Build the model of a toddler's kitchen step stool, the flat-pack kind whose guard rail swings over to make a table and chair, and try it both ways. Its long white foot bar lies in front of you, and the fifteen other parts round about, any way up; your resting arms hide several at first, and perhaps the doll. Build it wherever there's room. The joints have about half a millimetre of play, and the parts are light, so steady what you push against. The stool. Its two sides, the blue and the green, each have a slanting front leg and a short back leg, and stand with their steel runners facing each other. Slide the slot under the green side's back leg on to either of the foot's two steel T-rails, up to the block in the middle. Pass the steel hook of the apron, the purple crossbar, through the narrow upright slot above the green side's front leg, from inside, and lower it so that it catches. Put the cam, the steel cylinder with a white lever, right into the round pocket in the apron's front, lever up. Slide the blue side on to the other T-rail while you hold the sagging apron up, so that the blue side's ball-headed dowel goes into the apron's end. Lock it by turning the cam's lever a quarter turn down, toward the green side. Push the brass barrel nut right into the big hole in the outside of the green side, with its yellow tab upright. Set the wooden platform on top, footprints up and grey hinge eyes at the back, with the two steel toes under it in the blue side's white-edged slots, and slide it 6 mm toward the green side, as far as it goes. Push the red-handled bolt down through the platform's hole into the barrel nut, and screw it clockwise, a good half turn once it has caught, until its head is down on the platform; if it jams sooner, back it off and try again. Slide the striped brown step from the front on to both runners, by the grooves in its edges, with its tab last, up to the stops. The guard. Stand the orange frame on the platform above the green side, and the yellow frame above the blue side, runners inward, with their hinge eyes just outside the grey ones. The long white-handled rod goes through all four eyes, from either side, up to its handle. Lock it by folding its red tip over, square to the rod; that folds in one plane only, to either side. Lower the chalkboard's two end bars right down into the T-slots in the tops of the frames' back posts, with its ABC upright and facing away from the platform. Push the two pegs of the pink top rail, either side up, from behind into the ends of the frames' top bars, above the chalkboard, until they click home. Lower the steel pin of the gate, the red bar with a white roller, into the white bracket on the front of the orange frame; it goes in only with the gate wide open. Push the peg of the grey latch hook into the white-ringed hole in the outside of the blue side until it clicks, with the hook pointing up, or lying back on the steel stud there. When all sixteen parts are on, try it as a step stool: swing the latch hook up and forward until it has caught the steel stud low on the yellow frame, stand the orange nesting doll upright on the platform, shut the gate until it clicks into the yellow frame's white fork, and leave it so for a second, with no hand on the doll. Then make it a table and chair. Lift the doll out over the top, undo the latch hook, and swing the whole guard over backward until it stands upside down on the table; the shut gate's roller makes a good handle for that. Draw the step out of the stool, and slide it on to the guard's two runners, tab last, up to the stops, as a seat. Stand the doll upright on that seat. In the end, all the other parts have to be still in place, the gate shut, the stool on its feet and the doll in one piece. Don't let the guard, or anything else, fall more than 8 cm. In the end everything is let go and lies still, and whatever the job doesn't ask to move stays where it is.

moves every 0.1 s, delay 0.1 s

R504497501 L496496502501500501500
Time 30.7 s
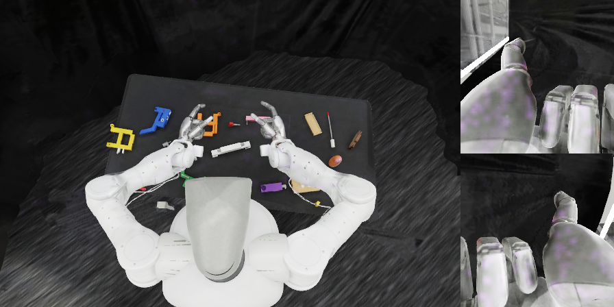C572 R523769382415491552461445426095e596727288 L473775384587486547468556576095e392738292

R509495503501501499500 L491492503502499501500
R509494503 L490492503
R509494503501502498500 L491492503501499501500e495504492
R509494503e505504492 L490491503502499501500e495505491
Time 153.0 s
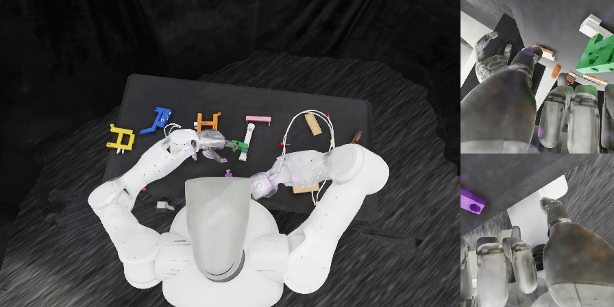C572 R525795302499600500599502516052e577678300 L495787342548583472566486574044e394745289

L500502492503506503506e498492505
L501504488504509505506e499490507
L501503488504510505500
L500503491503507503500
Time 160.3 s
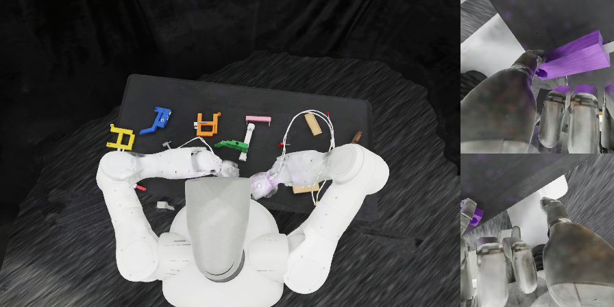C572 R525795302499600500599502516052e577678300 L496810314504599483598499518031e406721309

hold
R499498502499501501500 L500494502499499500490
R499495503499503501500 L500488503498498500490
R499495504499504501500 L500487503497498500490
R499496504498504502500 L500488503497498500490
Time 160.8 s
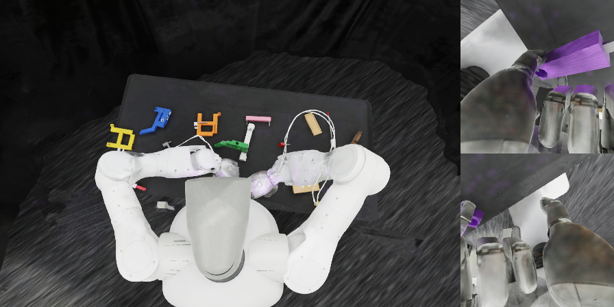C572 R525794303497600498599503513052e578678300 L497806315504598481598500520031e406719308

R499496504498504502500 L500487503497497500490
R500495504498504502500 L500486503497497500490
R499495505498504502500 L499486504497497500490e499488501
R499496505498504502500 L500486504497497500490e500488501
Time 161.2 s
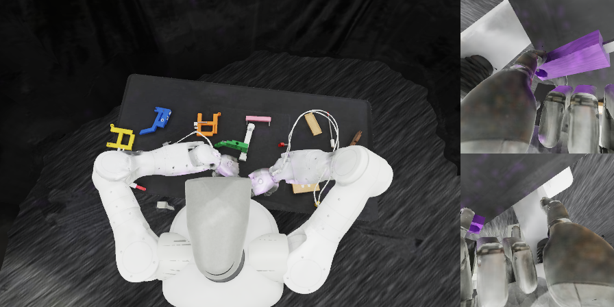C572 R525792305494600496600506507052e579678299 L496801317505597477597501525031e405717308

R499495504498504502500e509502496 L501487504498497500490
R499495504499504502500e509502496 L500487503497498500490
R499496505498504502500 L500487504497497500490
R499496506498505502500 L500487505496496500490
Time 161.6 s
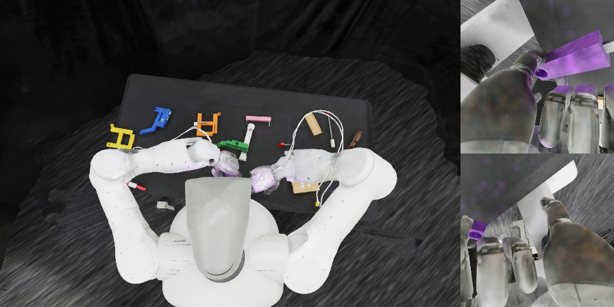C572 R525791306491599494600509501052e582678297 L497795318506596473596502529031e404714308

R499497505498505502500 L500487505496496500490
R499497505498505503500 L500487504496496500490
R499496505498505503500 L500487504496496500490
R499496505497505502500 L500487505496497500490e500491500
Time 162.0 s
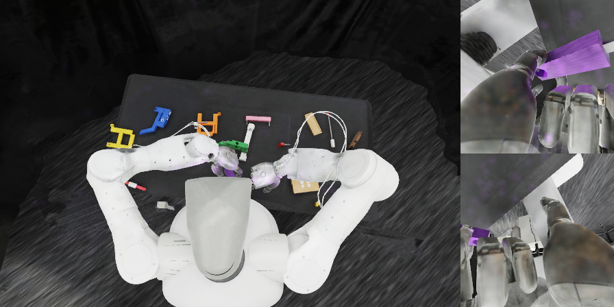C572 R524789309487599491599513494052e583679297 L497790320507594468594505534031e403712308

R499497504498503501500 L500490504497498500490e501492501
R498498504498503502500 L500490504497497500490
R498497506498505503500 L500489505496495500490
R499497506498506503500e509505496 L500487506495495500490
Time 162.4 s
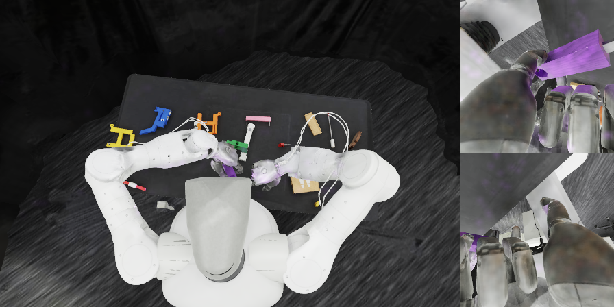C572 R524788311482598489598516486052e585680296 L497784323509592462591507540031e403709307

R499496506497506503500e509506496 L500487506495495500490
R498496506497506503500 L500487506495496500490
R499498505498504502500 L500491505497497500490
R499498505498505502500 L500491504496496500490
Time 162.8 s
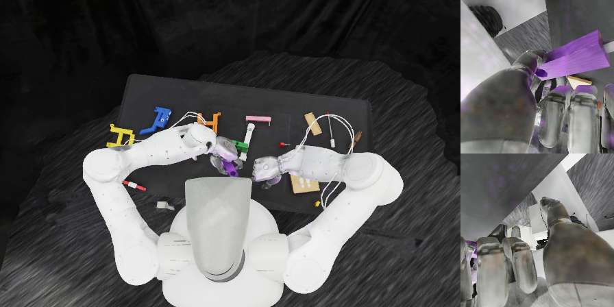C572 R523786313478597487596519479052e587681295 L497780325511590457589510544031e402708307

R498497506497506503500 L500489506495495501490
R498497507497506503500 L500488507495494500490
R498497507497506503500 L501487507494494500490
R499497506497506503500 L500489506495495500490
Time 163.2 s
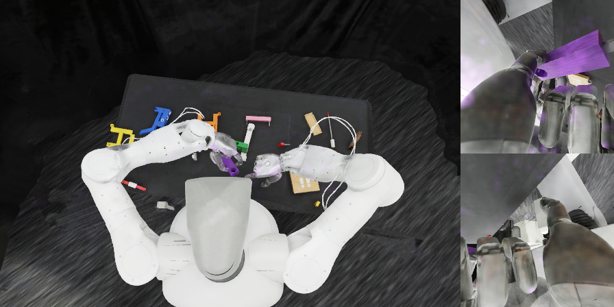C572 R523785316473595485593522470052e589683294 L497775327514586452585514550031e402707307

R499498506497506503496e509508495 L500489506495495500490
R498498507497507503500e510509495 L500489507494494500490
R498497508497508504500 L500489508494494500490
R498497508496508504500 L500489508494494500490
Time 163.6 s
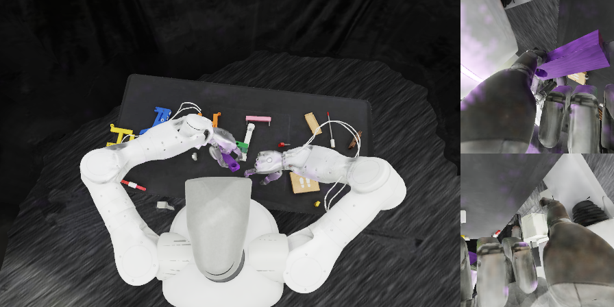C572 R522784319467593484588525460051e592685292 L497770330518582446581519556031e401707307

R499498505497505502500 L500492505496496500490
R499499505498505502500 L500492506496496500490
R498498508497507504500 L500490508494494500490
R498498509496508504500 L501489508493493501490e499505500
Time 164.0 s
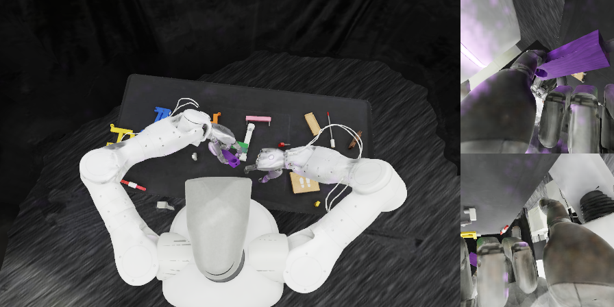C572 R522784321461591484583527451051e594687292 L497766333523578441576523560031e401706307

R498498508496507503500 L501490507494494501490e499505500
R498499508496508504500e508510495 L500492508493493500490
R498499509496509505500e510512494 L500491509492492500490
R498499510496510505500 L500490509492492500490
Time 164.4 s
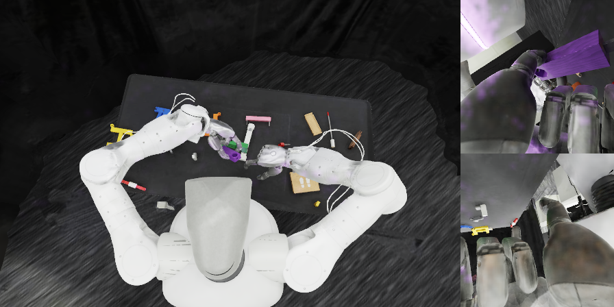C572 R521783325453587484574529440051e596691291 L498762337528571436569531565031e401707307

R499499507497507503500 L500493507495495500490
R498500508497507503500 L500494508494494500490
R497500510495509504500 L501492510492492500490
R498500511495510505500 L501492510492492500490
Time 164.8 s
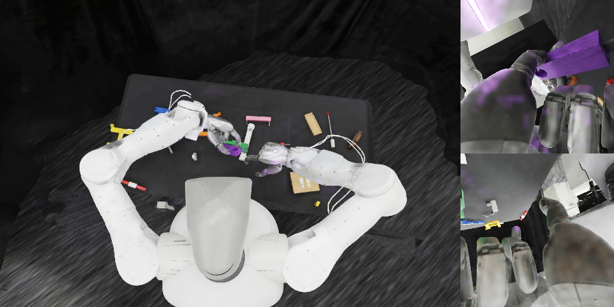C572 R520783329446583485565529430051e598694290 L498758341535565432562538568031e402707307

R498500512495511505495e507513495 L501493510491491500490
R497501512495512506495e507514495 L500493512490490500490
R498501510495510505500 L500495510491492500490
R498502511495510505500 L500496510491492500490
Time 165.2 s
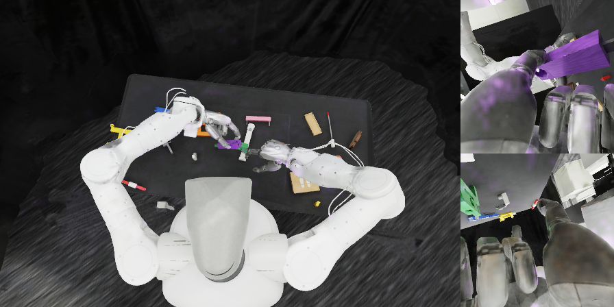C572 R519783333438577489550528418045e599698288 L498755345544555429553548570031e402707307

R497503513494512505500 L501497512490490501490
R498502510495510504500 L500498509492492501490
R498502510496510505500e504513496 L500499509492492500490
R497504513495512506500e504516496 L500500512490490500490
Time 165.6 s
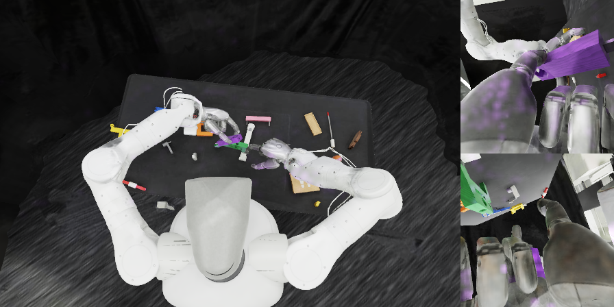C572 R518784338431572493535525410045e600702289 L498754350553546429543558570031e403707308

R498504510495510504500 L501501510492492500490
R498503510496509504500 L501502509492492500490
R497504512495511506500 L501503511491491500490e504497502
R497505510495510505500 L500503510492492501490e504497502
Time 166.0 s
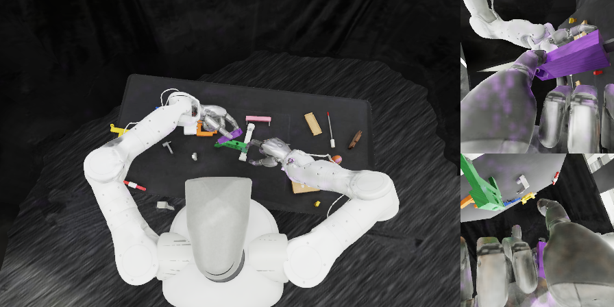C572 R518785343425566500518521404045e600707288 L499754355562537431534567566031e404708308

R497505509495509504500 L500503510492492501490
R497506511495511505500e500515498 L500505511491491500490
R497506511495510505500e501516497 L501506510491492500490
R499507510495510505500 L501506510492492500490
